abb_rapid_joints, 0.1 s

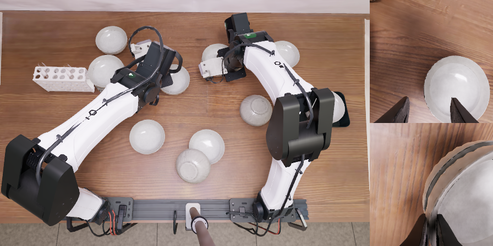R joints 11 121 95 -48 -2 -96, 455 -143 77, 26 9 -96, 91 30 27, 9. L joints -29 98 72 -31 -20 -43, 403 87 146, 61 5 -79, 28 -95 16, 37. Camera 59 -4 785, 28 -1 -96, 1 -100 1
T_ROB_R: MoveAbsJ [11.5,120.5,94.9,-48.5,-1.9,-95.6], vmax, fine, tool0;
T_ROB_R: g_MoveTo 8.7;
T_ROB_L: MoveAbsJ [-29.2,98.4,71.9,-30.6,-20.3,-42.5], vmax, fine, tool0;
T_ROB_L: g_MoveTo 37.0;

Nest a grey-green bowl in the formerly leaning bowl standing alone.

T_ROB_R: MoveAbsJ [11.6,118.7,102.2,-56.4,-1.8,-95.4], vmax, fine, tool0;
T_ROB_R: g_MoveTo 0.0;
T_ROB_L: MoveAbsJ [-24.2,100.1,83.6,-42.7,-16.8,-30.5], vmax, fine, tool0;
T_ROB_L: g_MoveTo 37.8;
